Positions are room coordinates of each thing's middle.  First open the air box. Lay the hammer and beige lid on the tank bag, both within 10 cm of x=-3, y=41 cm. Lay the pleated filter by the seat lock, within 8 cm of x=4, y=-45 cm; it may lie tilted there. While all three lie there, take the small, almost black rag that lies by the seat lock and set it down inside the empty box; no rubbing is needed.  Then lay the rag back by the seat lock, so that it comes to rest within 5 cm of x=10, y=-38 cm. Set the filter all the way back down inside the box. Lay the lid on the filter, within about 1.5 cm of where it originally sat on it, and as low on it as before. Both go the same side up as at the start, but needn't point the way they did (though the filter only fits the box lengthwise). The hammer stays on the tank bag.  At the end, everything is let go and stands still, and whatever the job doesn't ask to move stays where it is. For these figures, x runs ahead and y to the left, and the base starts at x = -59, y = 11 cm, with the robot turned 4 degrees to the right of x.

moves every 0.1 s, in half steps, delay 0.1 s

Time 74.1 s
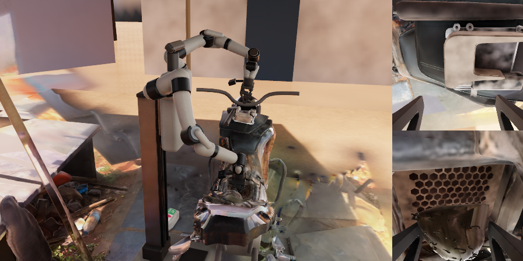C520 R557731662507590543518457588063e495636608 L569632733492598518524485596071e514547759

R500440460
R500448465
R499458469
R498478486
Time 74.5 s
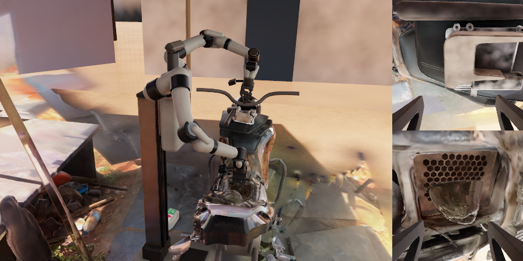C520 R557719655508590542518457588063e492630601 L569632733492598518524485596071e514547759

R500492494
hold
hold
R500518508
R499538519
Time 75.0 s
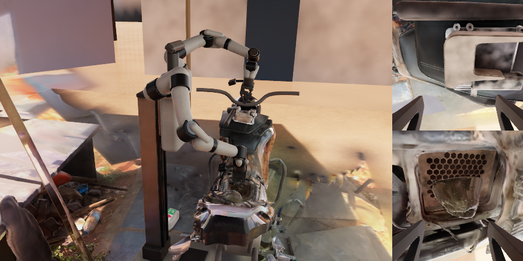C520 R557719655508590542518457589063e492629600 L569632733492598518524485596071e514547759

R501550531
R501554537
R507546531
R511536528
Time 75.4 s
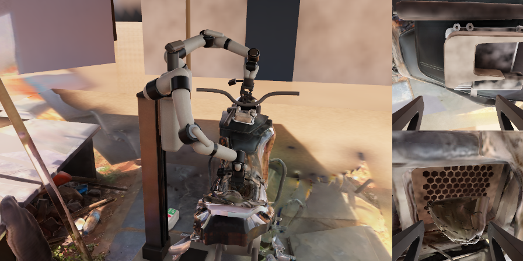C520 R555730660506591542518458589063e494634606 L569632733492598518524485596071e514547759

R515526521
R512520517
R510510512503502497465
R510502505503502497465
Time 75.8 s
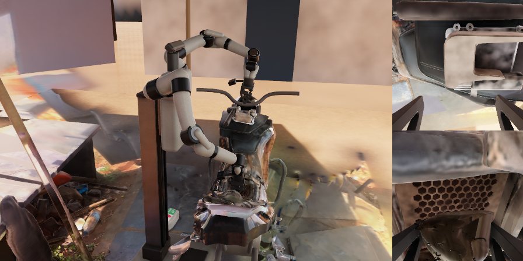C520 R555734663506590542517457589053e495637610 L569632733492598518524485596071e514547759

R510500499501502498476
R510500499501502498476
R508500500501502498476
R508488493
